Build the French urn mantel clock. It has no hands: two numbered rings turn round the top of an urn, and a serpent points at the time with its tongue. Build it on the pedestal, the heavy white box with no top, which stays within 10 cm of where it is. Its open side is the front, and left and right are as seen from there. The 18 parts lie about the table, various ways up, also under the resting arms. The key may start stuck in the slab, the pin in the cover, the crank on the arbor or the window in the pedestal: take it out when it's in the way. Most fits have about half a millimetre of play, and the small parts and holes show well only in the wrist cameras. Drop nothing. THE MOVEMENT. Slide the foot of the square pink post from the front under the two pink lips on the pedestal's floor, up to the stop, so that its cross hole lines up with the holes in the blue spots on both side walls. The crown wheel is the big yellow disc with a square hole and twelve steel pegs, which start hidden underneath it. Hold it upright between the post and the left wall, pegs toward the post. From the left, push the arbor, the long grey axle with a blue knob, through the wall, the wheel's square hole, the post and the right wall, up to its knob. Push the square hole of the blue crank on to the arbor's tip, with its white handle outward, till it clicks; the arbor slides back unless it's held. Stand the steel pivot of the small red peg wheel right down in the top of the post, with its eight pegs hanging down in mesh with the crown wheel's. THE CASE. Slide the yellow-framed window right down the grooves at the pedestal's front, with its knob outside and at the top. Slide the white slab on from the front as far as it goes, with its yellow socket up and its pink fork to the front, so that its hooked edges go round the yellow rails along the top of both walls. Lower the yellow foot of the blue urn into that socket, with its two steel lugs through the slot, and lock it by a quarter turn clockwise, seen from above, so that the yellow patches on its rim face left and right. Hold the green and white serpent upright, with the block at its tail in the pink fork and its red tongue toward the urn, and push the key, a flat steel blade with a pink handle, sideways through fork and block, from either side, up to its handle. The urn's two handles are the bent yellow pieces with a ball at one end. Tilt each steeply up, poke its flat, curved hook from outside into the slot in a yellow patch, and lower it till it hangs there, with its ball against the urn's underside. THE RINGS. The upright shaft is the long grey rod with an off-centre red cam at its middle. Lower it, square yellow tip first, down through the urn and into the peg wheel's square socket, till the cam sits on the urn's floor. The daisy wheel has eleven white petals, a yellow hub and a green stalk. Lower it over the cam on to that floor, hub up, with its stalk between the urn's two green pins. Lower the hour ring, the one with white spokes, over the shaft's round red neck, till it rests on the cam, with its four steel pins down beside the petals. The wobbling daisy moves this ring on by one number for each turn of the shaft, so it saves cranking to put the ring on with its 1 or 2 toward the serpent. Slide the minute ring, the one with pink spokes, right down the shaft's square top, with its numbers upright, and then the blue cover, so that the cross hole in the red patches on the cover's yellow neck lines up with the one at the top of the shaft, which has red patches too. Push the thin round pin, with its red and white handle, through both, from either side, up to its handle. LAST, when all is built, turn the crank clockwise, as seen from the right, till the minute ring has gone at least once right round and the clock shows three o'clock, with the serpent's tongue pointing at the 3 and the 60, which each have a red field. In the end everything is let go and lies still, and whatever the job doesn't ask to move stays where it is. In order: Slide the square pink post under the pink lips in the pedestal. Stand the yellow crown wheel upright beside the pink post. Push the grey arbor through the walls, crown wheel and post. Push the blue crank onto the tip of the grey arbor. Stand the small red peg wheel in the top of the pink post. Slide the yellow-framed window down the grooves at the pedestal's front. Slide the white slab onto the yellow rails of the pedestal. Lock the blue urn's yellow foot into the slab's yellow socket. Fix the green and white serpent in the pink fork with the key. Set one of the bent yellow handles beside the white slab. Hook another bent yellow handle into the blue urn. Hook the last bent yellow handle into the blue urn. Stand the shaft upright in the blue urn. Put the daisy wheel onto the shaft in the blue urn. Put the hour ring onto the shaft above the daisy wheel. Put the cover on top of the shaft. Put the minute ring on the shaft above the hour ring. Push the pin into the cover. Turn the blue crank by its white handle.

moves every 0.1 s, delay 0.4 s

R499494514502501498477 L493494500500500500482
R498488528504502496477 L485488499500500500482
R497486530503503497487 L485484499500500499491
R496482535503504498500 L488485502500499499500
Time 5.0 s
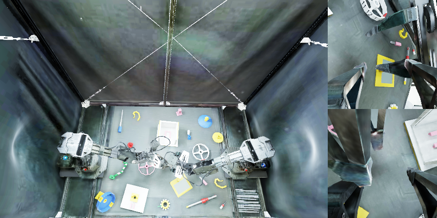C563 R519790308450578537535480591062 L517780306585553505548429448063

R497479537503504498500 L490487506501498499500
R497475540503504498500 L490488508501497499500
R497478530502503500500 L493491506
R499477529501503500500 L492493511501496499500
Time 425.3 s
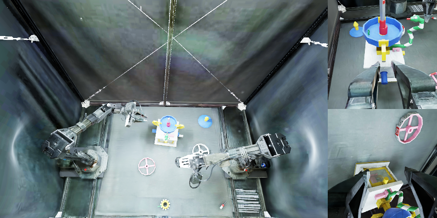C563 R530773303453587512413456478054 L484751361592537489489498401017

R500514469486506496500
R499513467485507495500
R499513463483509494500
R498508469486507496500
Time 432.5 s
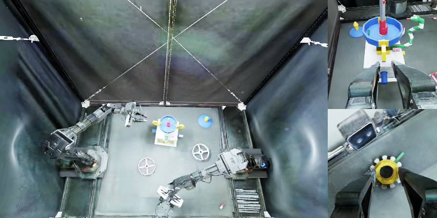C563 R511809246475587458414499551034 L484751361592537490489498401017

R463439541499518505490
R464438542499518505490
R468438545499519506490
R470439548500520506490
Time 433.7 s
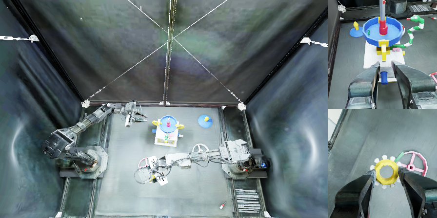C563 R487770282456588480456499590034 L484751361592537490489498401017

R502442555500523508490
R506444554500523508490
R509449550500521507490
R510453545500519507490
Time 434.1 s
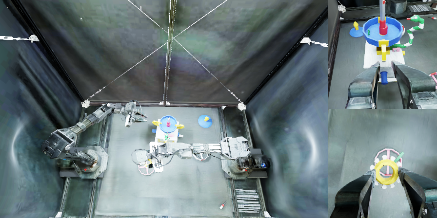C563 R483756300450586493482498598034 L484751361592537490489498401017

R510460536501516506490
R513461535501516506490
R516462537500518505490
R514465533500515505490
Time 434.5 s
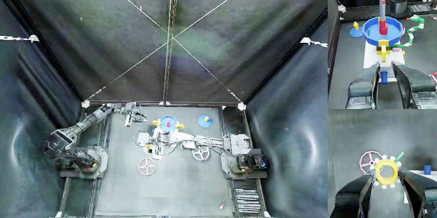C563 R484745317448585506507498600034 L484751361592537490489498401017

R517466535501516505490
R521469537501518505490
R518470531501515505490
R522474532501516504490
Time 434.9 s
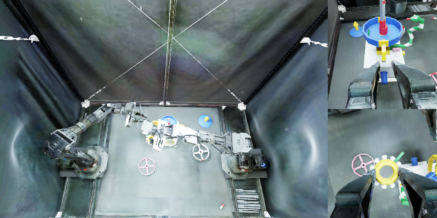C563 R488739327449585515526499597034 L484751361592537490489498401017

R526478533500518502490
R523478527501515502490
R525483527501515501490
R526485525501515501490
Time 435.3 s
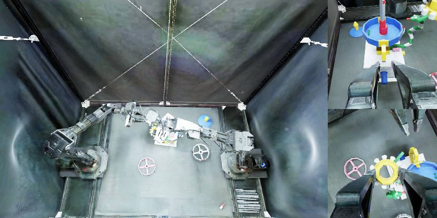C563 R493735338453585523543499590034 L484751361592537490489498401017

R526485525501514501490
R519487519501510501490
R517486517501509502490
R516487514501509502490
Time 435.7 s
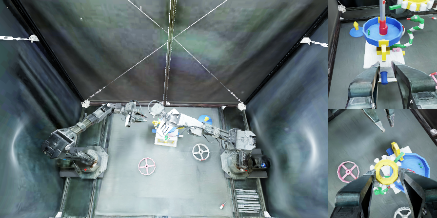C563 R500734346459586530558499582034 L484751361592537490489498401017

R515487513501508502490
R514487514502508502490
R513486513502507503490
R512487512502507503490
